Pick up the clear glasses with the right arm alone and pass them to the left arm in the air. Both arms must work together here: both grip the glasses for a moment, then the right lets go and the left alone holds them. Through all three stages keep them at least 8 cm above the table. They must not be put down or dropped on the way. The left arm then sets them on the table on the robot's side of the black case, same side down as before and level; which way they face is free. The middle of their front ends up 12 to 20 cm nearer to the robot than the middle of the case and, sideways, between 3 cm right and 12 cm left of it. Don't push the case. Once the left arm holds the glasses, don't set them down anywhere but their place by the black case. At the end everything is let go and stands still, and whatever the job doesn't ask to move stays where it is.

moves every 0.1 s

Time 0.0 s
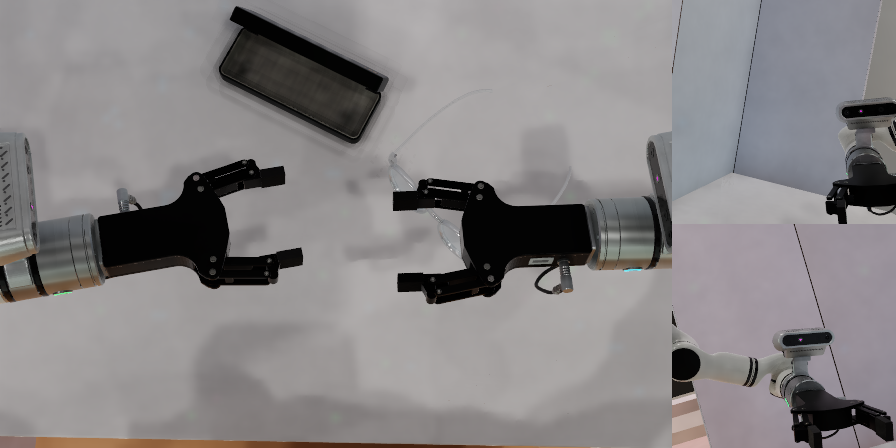C579 R512679282400503496497528596064e586649243 L492679287597510521522481404064e432647229

R502502500500501498474 L499500500500501503473
R505505501499503495474 L497500501500502506474
R510511500498506490485 L493502502501504513484
R514516500497509485500 L491503502502506518500
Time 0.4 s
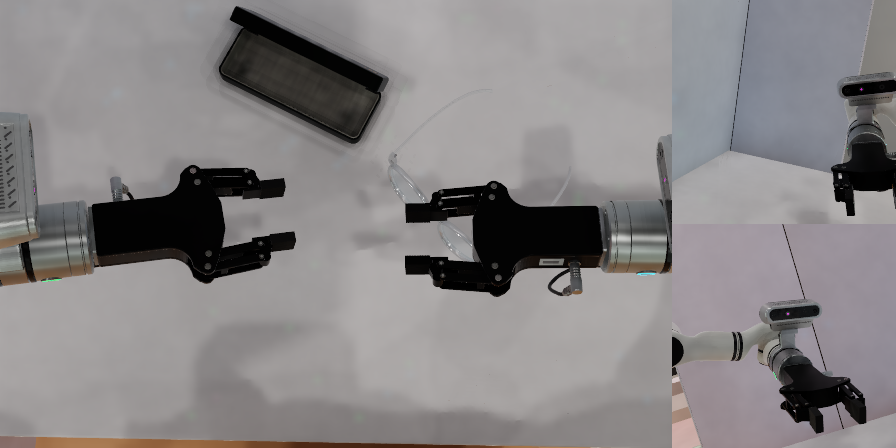C579 R515682282401514502506529595039e587652234 L490679287596523516520484403039e430646229

R520519501497512480500 L487503504503507524500
R523521502496514477500e508509455 L485504504503509528500
R525523502496515476500e511504457 L484503506504511529500
R528525503497516476500 L484503506503511529500
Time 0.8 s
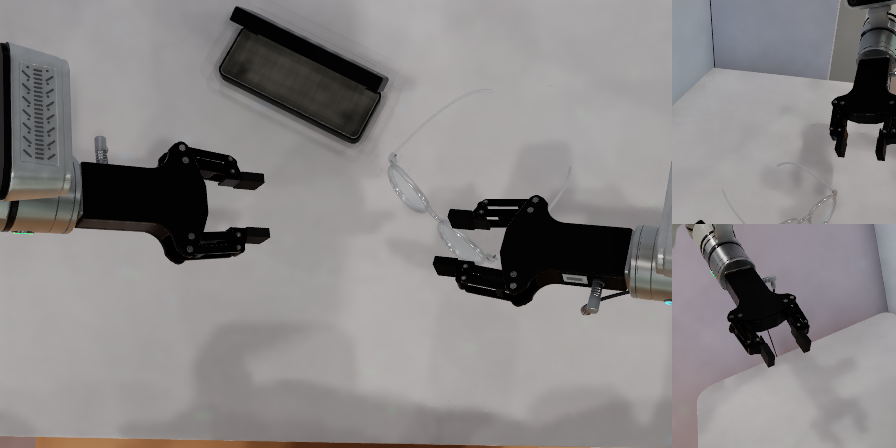C579 R523689283411542516530529591039e588656218 L485681289584554506513492401038e425642232

R529530503498517476500 L484502505502512529500
R527534502498516477500 L484501505502513528500
R523535502497514480500e501499476 L484500506501514528500
R519534503498513483500e504497480 L484500506500514528500
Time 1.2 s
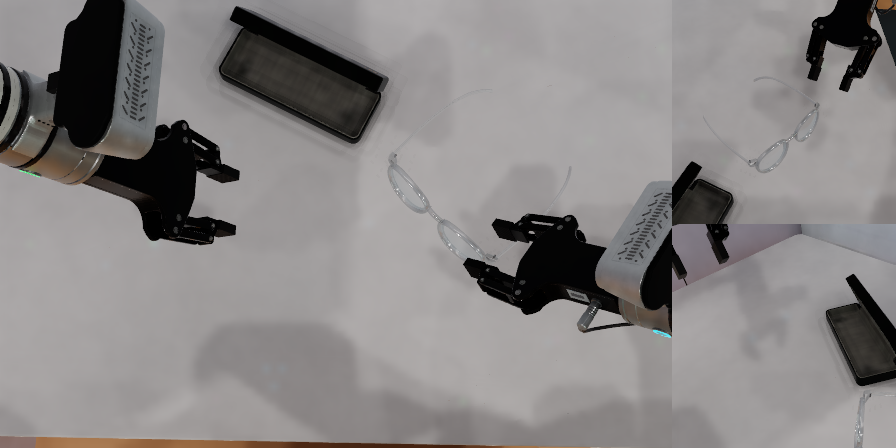C579 R534704285438571533560516578039e586657206 L478682290551586492495494400038e425629248

R516525502500508488500 L486499506500512524500
R510516501500505493500 L489498506500511520500
R503506501500503497500 L492499504500507514500
Re518496499 L496498503500504508500
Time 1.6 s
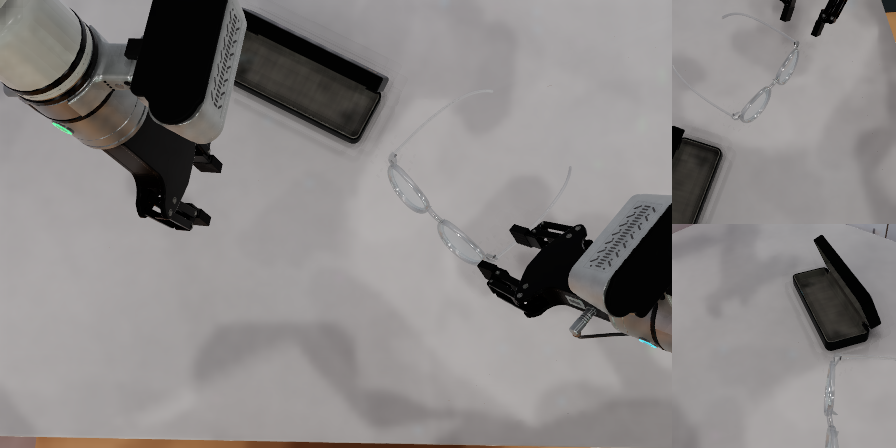C579 R538710285447577537566510574039e585656203 L474682292528595487485491402038e431620258

Re520496501 L497500500500502504500e500491504
R503500500 Le497494502
R499500501
R499500500
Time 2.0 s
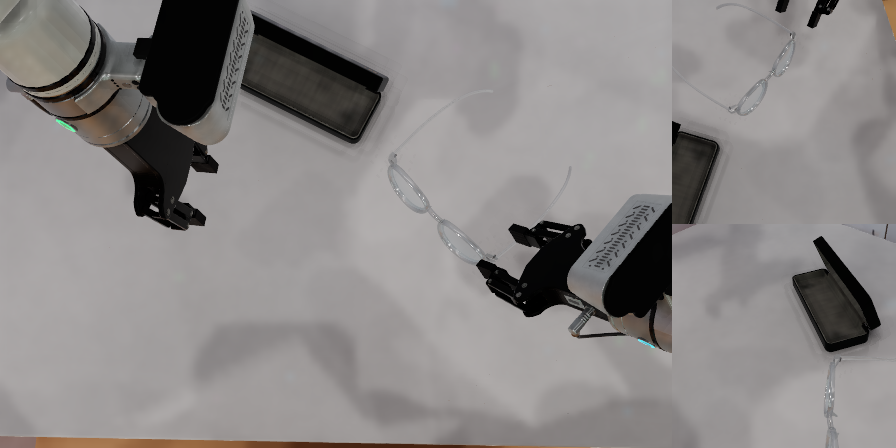C579 R538710285447576537566510574039e590655203 L473682292524596486483490402038e431618259

R500500500
hold
hold
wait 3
R495506503
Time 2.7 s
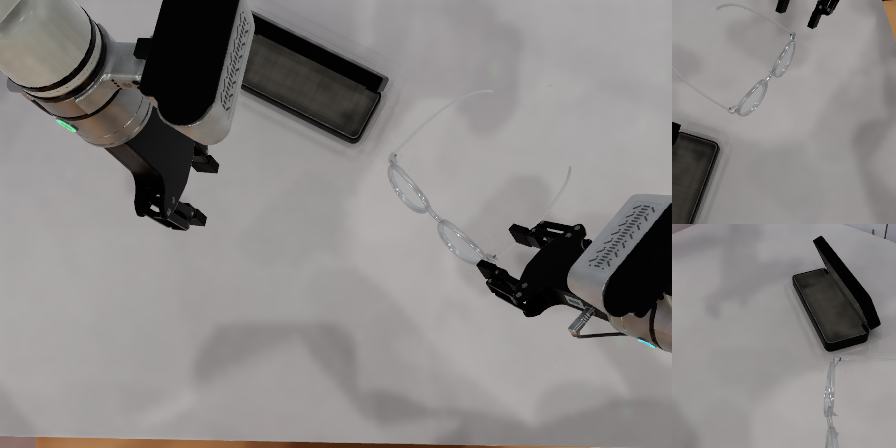C579 R538710286447577537566510574039e590655203 L473682292524596486483490402038e431618259

R491511505
R483521510e502501511
R478528515e503501517
R485522513501499500491
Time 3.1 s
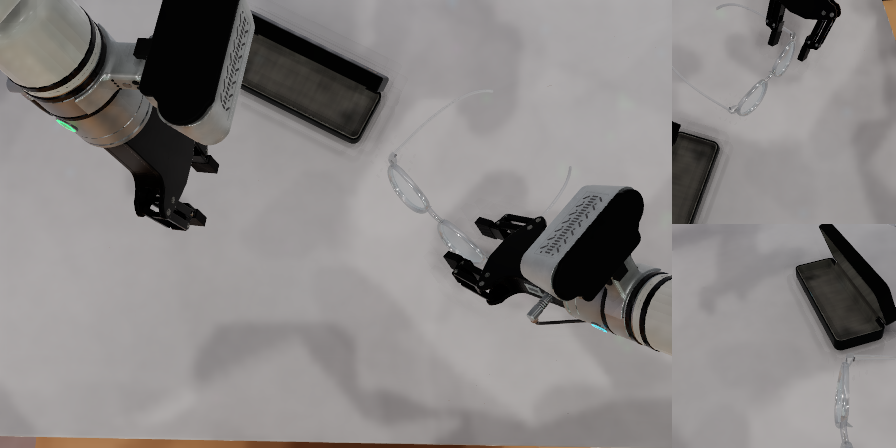C579 R531719289447577537566510574038e590656207 L473682292524596486483490402038e431618259

R490513510501500500491
R494506504500500500465
R497501501500500500469e516496507
R500500500500500500483e517496506
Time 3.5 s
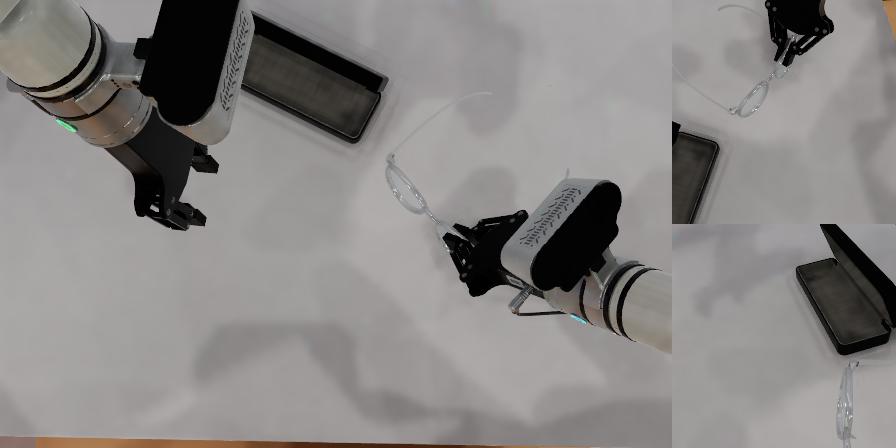C579 R529721291447576537567510574006e591656210 L473682292524596486483490402038e431618259

R504501500
hold
hold
hold
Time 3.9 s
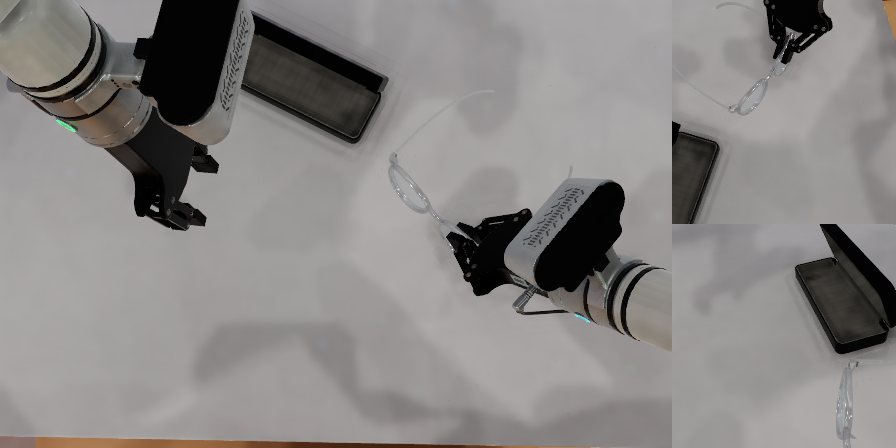C579 R529721291447576537566510574006e592655210 L473682292524596486483490402038e431618259

hold
hold
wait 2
R500494500
R499488500
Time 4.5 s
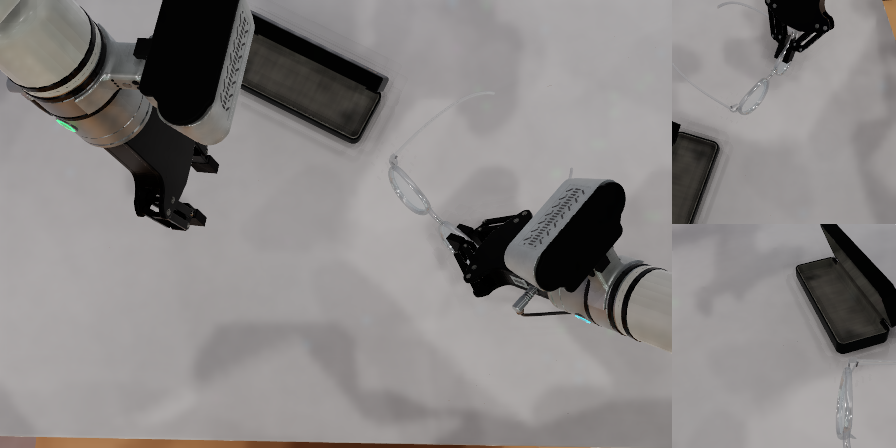C579 R529720291447576537566510574006e593655212 L473682292524596486483490402038e431618259

R494474500501496500496e516495513 L500500500499500499500
R490464500500492500496e521492523 L501501500499500497500
R476460498501482499496 L503500500499499493500
R463461496501474499496 L504501499498498490500
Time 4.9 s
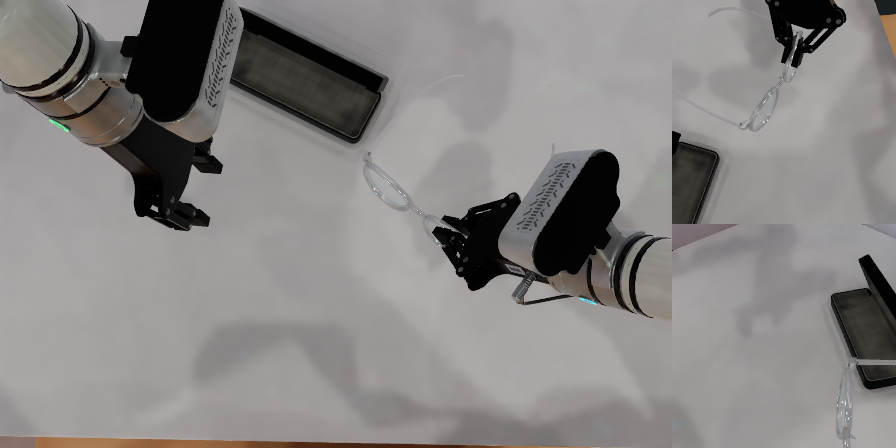C579 R522706290442577527553511584006e598652223 L474682292530594485483490402038e430619258

R455466495501470500496 L504502498497498486500
R455475496501470500496 L506502498496498484500e489503492
R459481495500473501496 L504502498496498486500e491502494
R464482496500477501496 L504500499498498488500
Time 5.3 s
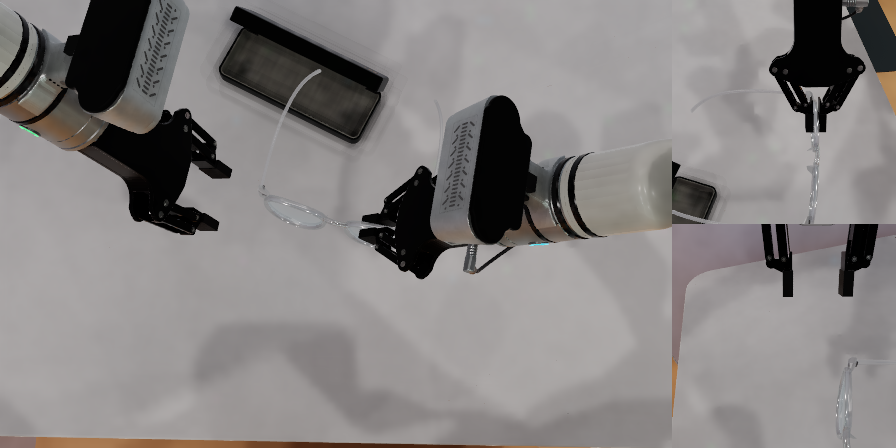C579 R505698287436577502515510598006e593645245 L476682291549585482482490402038e427620255

R476487497501485500496 L503500499499498492500
R483490498501491501496 L502501499499499495500
R492496498500496500496 L502500500499500497500
R496497499
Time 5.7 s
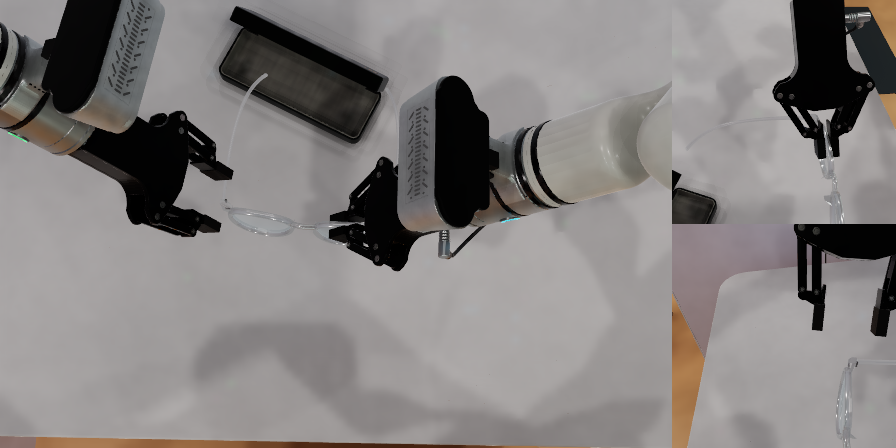C579 R500695287436576495504510599006e589641252 L476683291554582482483490402038e426621254

R498499499 L502499500
hold
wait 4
L505505499
L510511497500501499500
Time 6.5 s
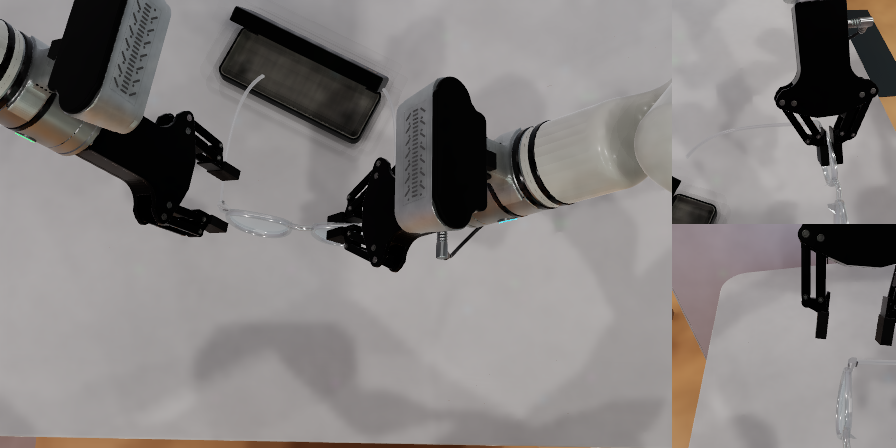C579 R500695287436576495504510599006e588641252 L479684291555581482482490402038e427622254

L516523494
L520531492
L516526493500500500492
L510517496500500500492
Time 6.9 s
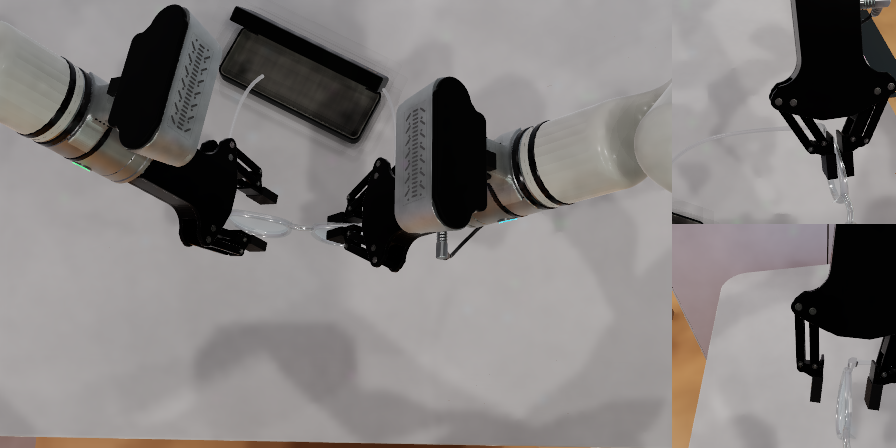C579 R500695286436576495504510599006e588641252 L485693288556581482482490402033e430628252

L504509499500500500465
L501504499500500500468
L499501500500500501482
L499501499500500501495
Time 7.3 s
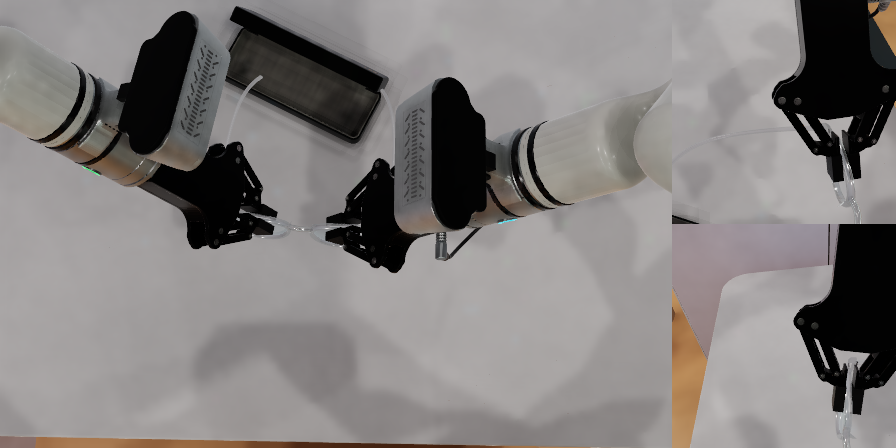C579 R499695286436576495503510599006e588641252 L486694288556581482482490402006e430629252

L499501499500500501495
L499501499500500500495
hold
hold
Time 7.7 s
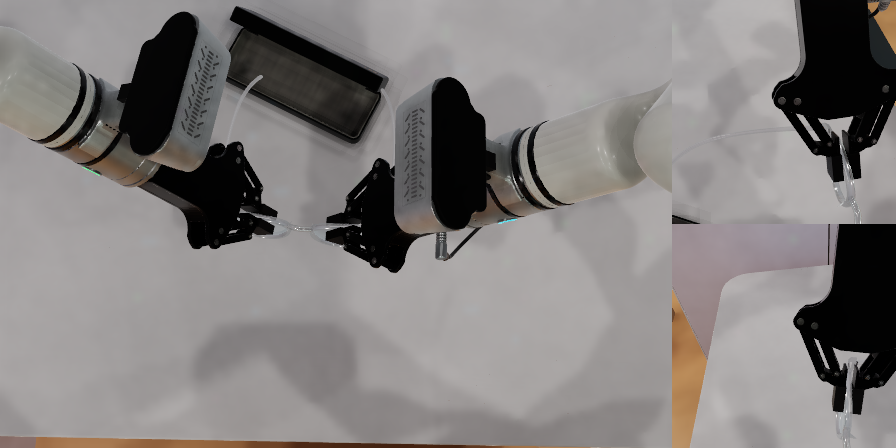C579 R500695286436576495503510599006e588641252 L486694288556581482482491402006e430629252

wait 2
R501500500500500500526
R501500500500500500526
R505494500500500500519
R508489500 L501499502
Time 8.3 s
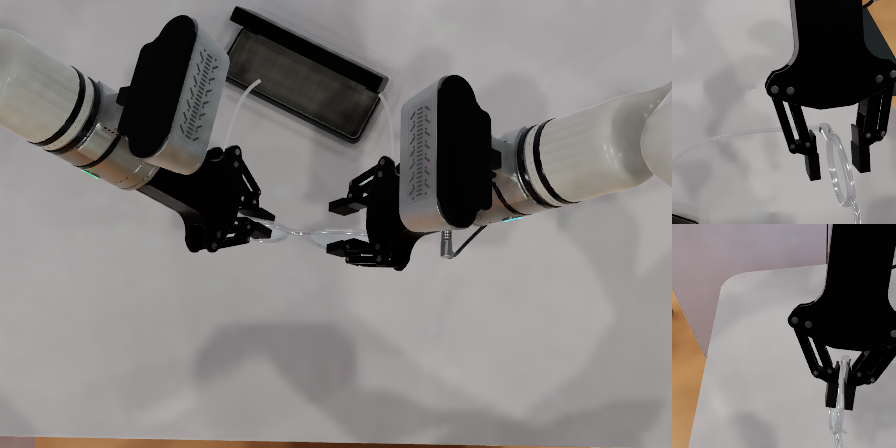C579 R501693287436577495504509599030e590640253 L486695288556581481482490402006e430629252

R520480501 L501499502
R530473500
R547479501 L498500500500497500495
R559488501 L495500499500495500495
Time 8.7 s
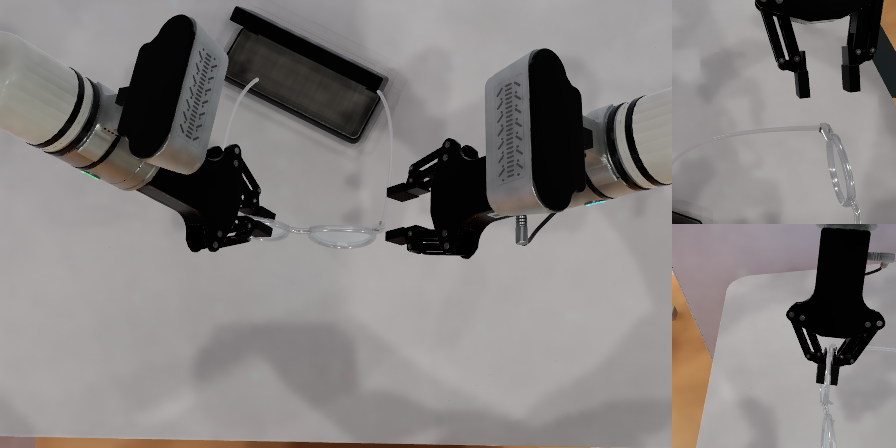C579 R516684288436576495503509600030e599637252 L486695288556581483484490402006e429630250

R558494501 L487503497500488500495
R549494500 L481504497500482500495
R533496499 L472509494499476501495
R520498499 L469511494499472501495
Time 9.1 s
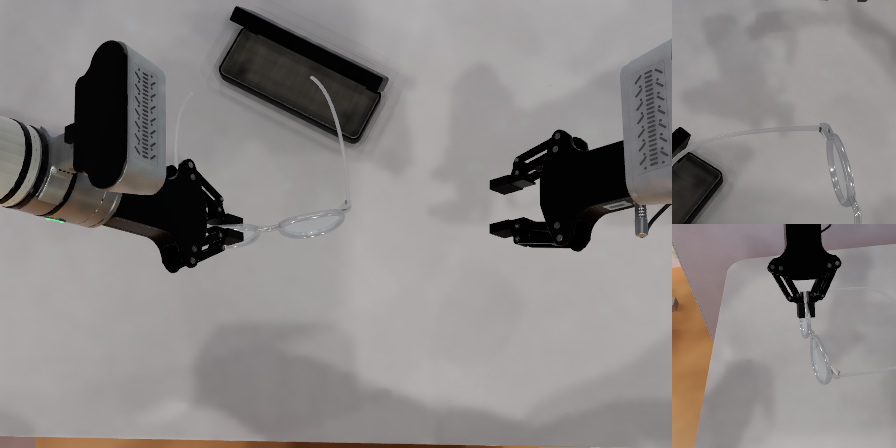C579 R533683289436577495504509600030e609634248 L478696286558581499513490401006e422636236

R508499498 L470525493499473501495
R502499498 L473537493500475500495
R499499498 L485541494500486500495
R499499498 L495541497499495500495
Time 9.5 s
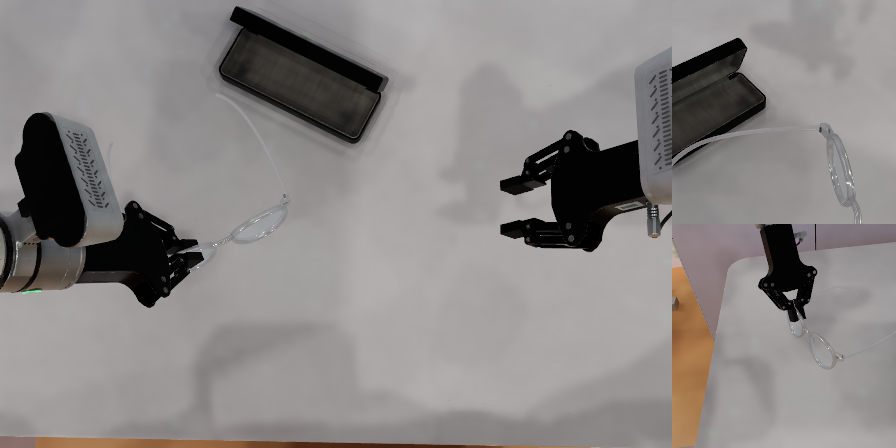C579 R535683289436577495504509599030e610633247 L469711284556582515539490408006e421644219

L502529500
L502518500
L502507500
L501502500
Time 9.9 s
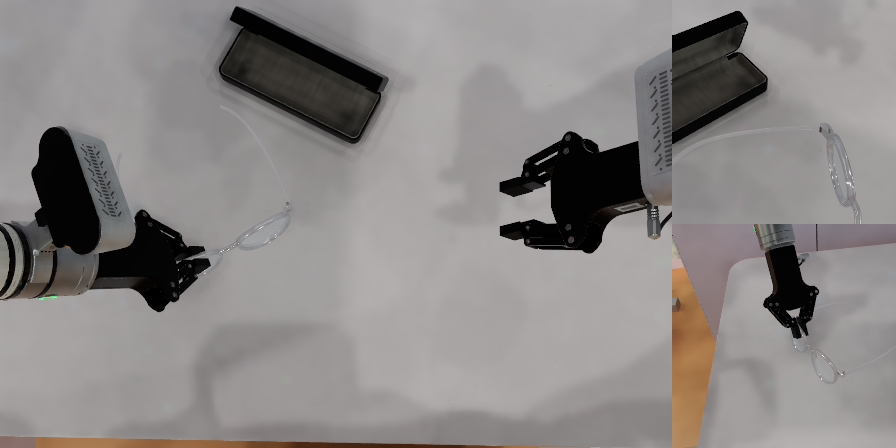C579 R535682289436577495504510599030e610633247 L469717284556582515540489409006e423645219

hold
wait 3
L500504500
L500507499
L501507499
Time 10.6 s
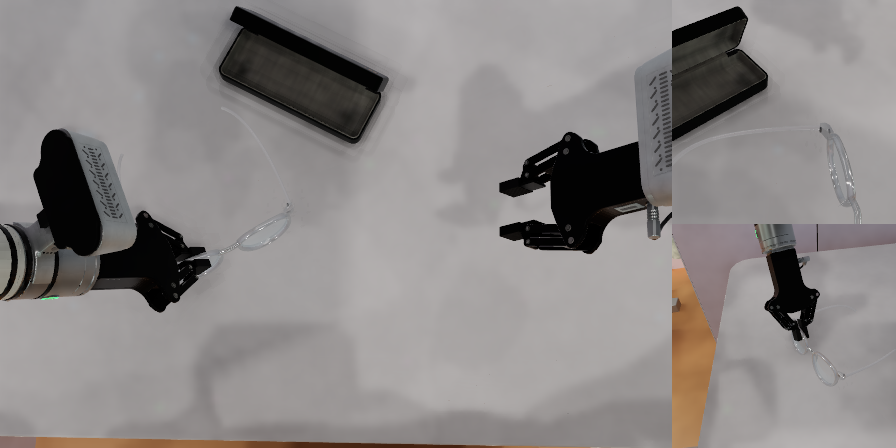C579 R535682288436576495504510599030e610633247 L469719284556582515539490409006e424646219

L501507499501500500495
L500506500
L500504499
L500502499500500500525
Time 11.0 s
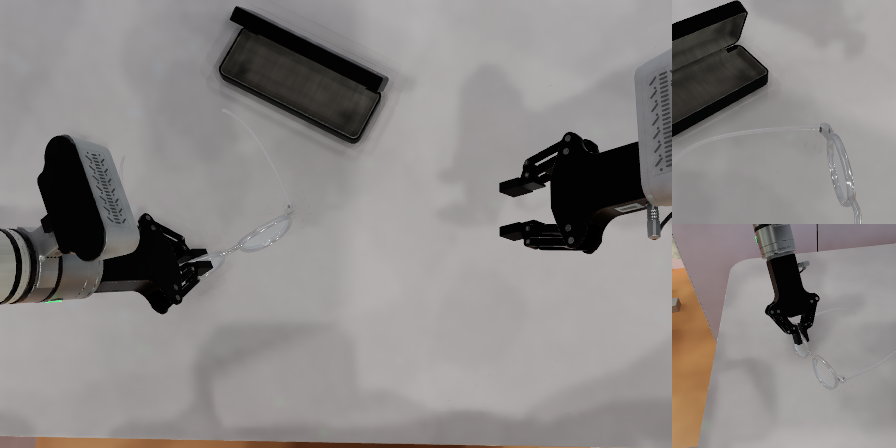C579 R535682288436576495504510599030e610633247 L469721284556582516540490409006e424646219

L500501499500500500525
L500501499500500500519
hold
hold
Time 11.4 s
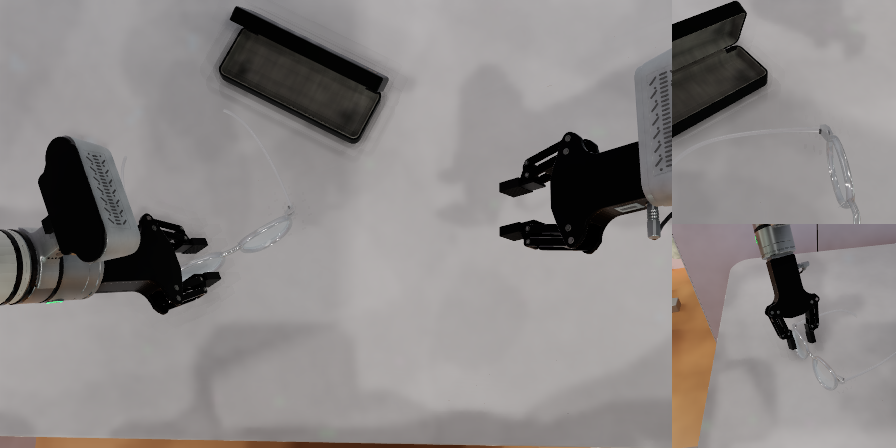C579 R535682288436576495504510599030e610633247 L469721284556581516539491409029e424646219

hold
L495493499
L490486498
L485471497
L483459496
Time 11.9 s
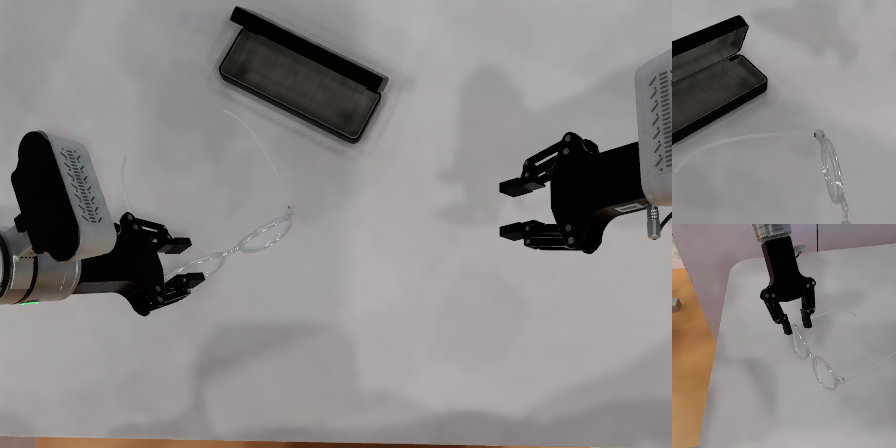C579 R535682288436576495504510599030e610633247 L466712283556581516539490409029e421644218

L487465498
L492477498
L497489498
L499496500
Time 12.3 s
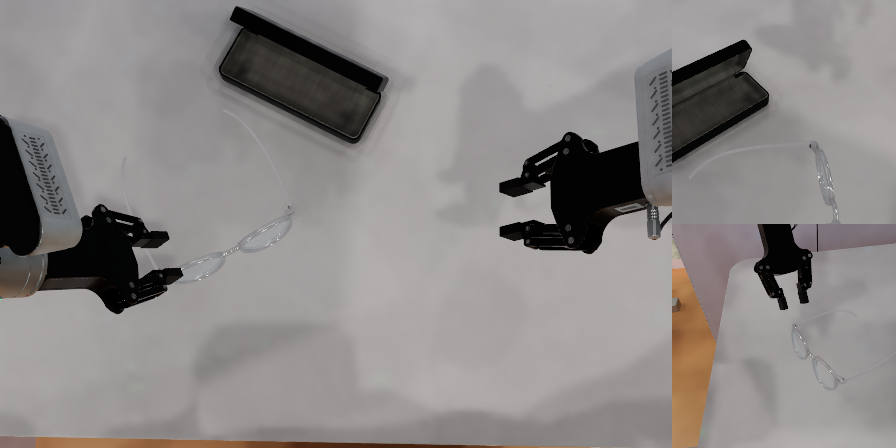C579 R535682288436576495504510599030e610633247 L463704282556581516539491408029e417641217

hold
hold
hold
hold
